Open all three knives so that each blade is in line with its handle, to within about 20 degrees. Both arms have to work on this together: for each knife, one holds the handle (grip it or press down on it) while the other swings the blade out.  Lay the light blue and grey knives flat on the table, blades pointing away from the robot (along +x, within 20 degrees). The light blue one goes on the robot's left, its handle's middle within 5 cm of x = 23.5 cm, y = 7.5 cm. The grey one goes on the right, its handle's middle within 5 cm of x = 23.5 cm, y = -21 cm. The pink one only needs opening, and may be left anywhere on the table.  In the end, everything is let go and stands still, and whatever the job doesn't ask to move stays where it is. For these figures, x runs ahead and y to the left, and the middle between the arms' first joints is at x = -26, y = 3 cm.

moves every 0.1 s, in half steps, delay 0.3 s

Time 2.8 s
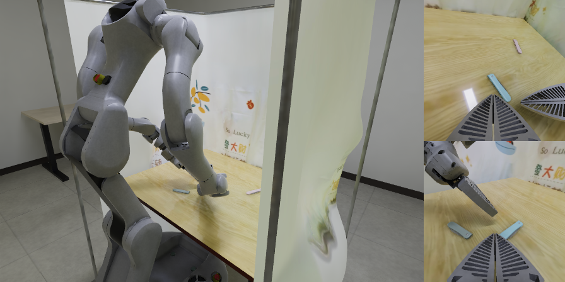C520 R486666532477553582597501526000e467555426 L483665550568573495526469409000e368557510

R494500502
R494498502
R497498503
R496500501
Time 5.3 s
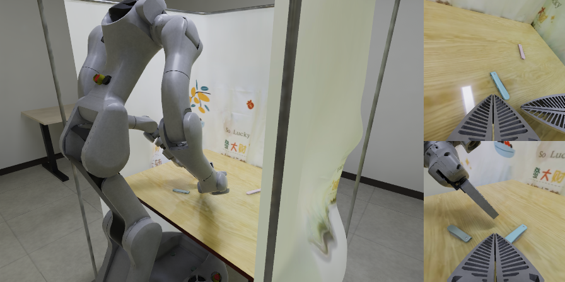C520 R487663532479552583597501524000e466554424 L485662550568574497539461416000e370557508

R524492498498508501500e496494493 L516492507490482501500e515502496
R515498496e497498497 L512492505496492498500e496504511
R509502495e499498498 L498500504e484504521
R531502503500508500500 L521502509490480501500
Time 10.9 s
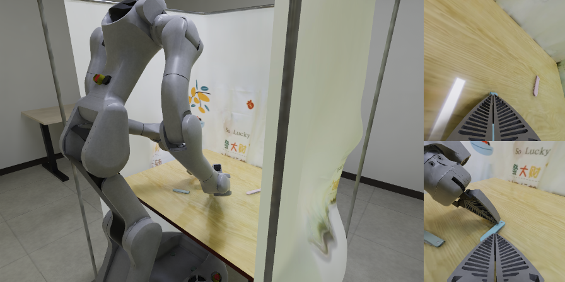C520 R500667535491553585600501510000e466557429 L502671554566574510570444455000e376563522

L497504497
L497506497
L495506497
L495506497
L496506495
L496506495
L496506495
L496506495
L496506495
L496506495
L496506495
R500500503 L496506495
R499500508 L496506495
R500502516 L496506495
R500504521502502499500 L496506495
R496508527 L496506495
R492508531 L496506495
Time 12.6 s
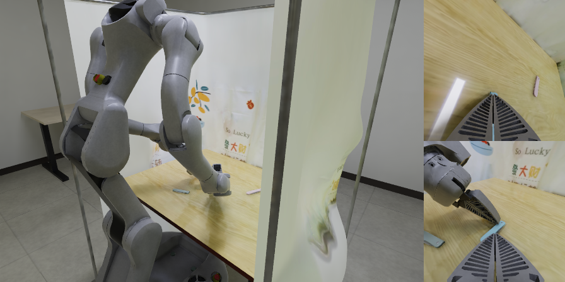C520 R501667536492552585600501509000e465557430 L502671554566574510570444455000e376563522

R496510529 L496506495
R497514524 L496506495
R496514520 L496506495
R496510520 L496506495
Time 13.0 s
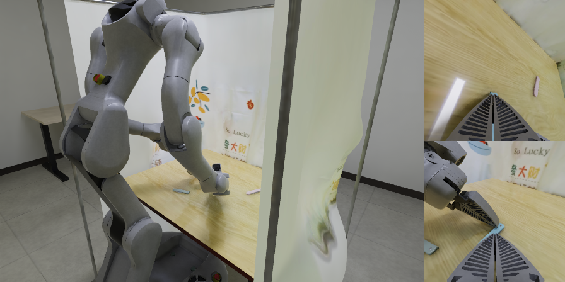C520 R501668540493552585600501508000e466559433 L502671554566574510570444455000e376563522

R495508515 L496506495
R495506512 L496506495
R493506511 L496506495
R492504509 L496506495
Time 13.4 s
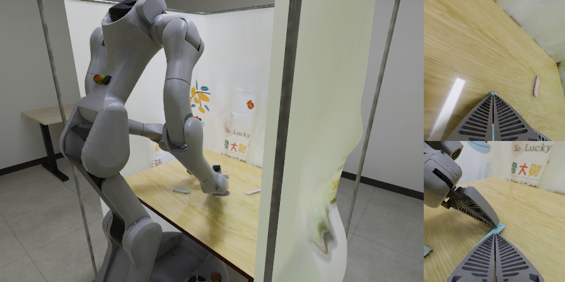C520 R501671543493552585600501508000e467560436 L502671554566574510570444455000e376563522

R491504508 L496506495
R491504508 L495506494
R491502505 L495506494
R491502505 L495506494
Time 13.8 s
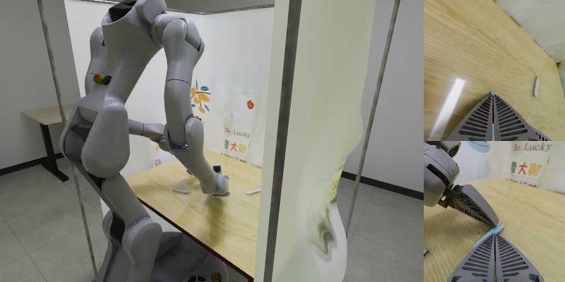C520 R501672543493552585600501507000e467561438 L502671555566574510570444455000e376563522

R491500505 L495506494
R491500505 L495506494
R491500505 L495506494
R491500505 L495506494
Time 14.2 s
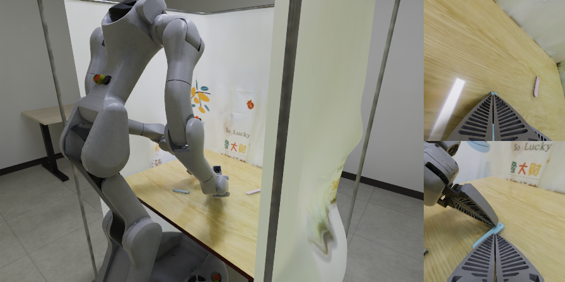C520 R502672543493552585600501507000e467561438 L502671555566574510570444455000e376563522

R491500505 L495506494
R491500505 L496506495
R493500504 L495506494
R493502504 L495506494
R494504502 L495506494
R494504502 L495506494
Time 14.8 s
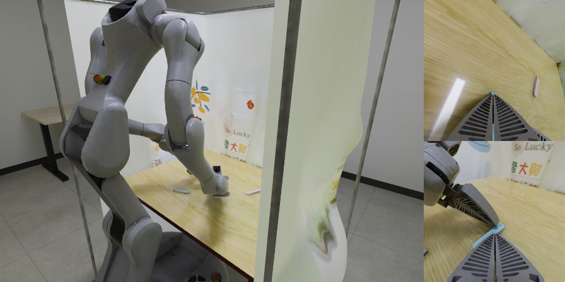C520 R501672544493552585600501508000e467561438 L502671555566574510570444455000e376563522

R494504502 L495506494
R494504502 L495506494
R494502502 L495506494
R494502502 L495506494
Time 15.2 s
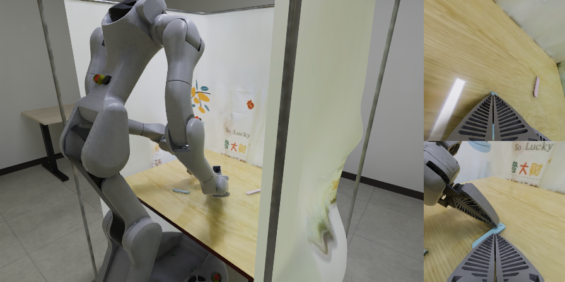C520 R501672544493552585600500508000e467561438 L502671555566574511570444455000e376563522

R493502501 L495506494
R494502500 L495506494
R494502500 L496506493
R493502501 L495506494
R493502501 L495506494
R494498500 L495506494
R494492500 L495506494
R495482494 L496506493
R497478487 L496506493
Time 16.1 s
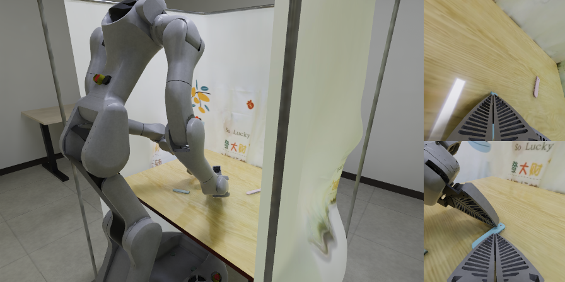C520 R501673544493552585600500508000e467561438 L502671555566574511570444455000e376563522

R502488475 L495506491
R504496468 L495508491
R504498471 L496506493
R503500479 L496506493
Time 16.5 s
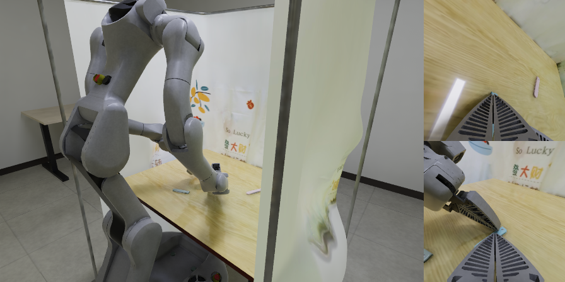C520 R500669543492552585600500509000e466560435 L502671555566574511570444455000e376563522

R504500489 L495506491
R505500493 L495506491
R503500495 L496506493
R503500495 L496506493
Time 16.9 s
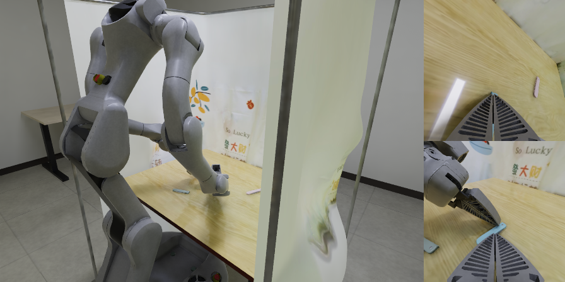C520 R500669539492552585600500509000e466559433 L502671555566574511570444455000e376563522

R505500496 L496506493
R505500496 L495506491
R505500496 L495506491
R505500496 L496506493
R505500496 L496506493
R503500497 L496506493
L495506491
L495506491
R501498502 L496506493
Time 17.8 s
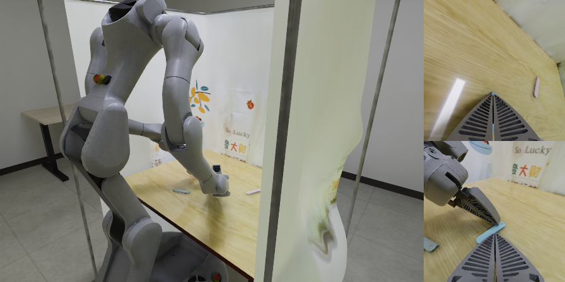C520 R501669539492552585600501509000e466559433 L502671555566574511570444455000e376563522

R498500504 L496506493
R496500508 L496506493
R495502512 L495506491
R491502518 L495506491
R490504522 L496506493
R491504523 L496506493
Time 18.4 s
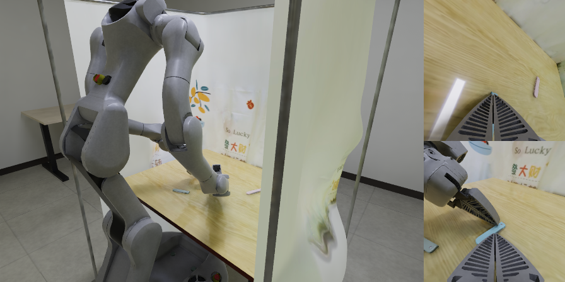C520 R501669539492552585600501508000e466559433 L502671555566574511570444455000e376563522

R493506519 L496506493
R495510515 L495506491
R496512514 L495506491
R496508514 L496506493
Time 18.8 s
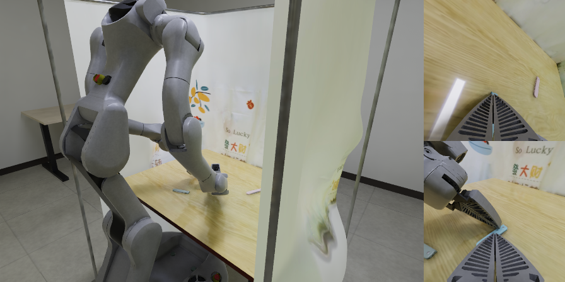C520 R499669543492552585600501508000e466559435 L502671555566574511570444455000e376563522

R496504514 L496506493
R496504511 L496506493
R496506508 L495506491
R497506505 L495506491
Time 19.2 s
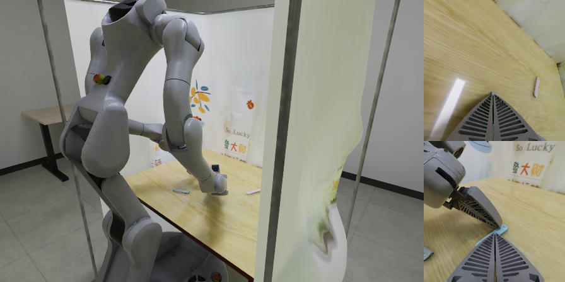C520 R499671544492552585600501508000e466560437 L502671555566574511570444455000e376563522

R497506505 L496506493
R497506505 L495506491
R495506504 L495508491
R495506504 L495508491
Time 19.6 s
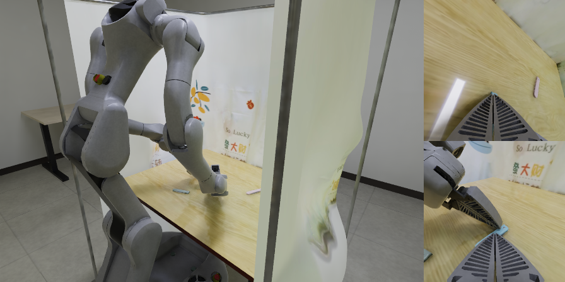C520 R499671544492551585600501508000e466561438 L502671555566574511570444455000e376563522

R495506504 L495508491
R495506504 L495508491
R495506504 L495508491
R494506502 L494508490
R494506502 L494508490
R496506501 L494508490
R496508501 L494508490
R498508501 L494508490
R502510499 L494508490
R505510496 L494508490
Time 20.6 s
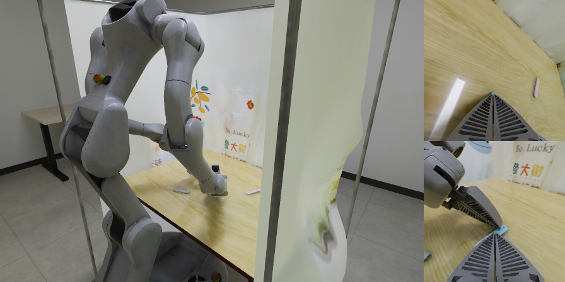C520 R499671545493551586600501508000e467561438 L502671555566574511570444455000e376563522

R507510496 L494508490
R510508494 L494508490
R515508493 L494508490
R518510493 L494508490
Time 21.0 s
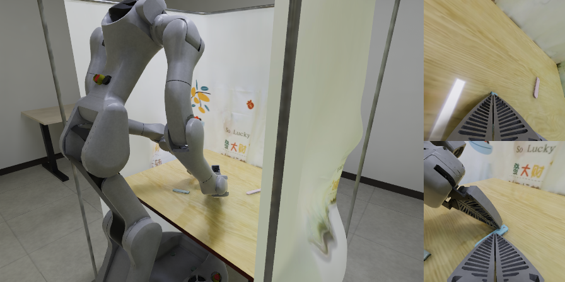C520 R500672545492551586600501509000e467561439 L502671555566574511570444455000e376563522

R519510494 L494508490
R522508495 L494508490
R523508496 L494508490
R521506498 L494508490
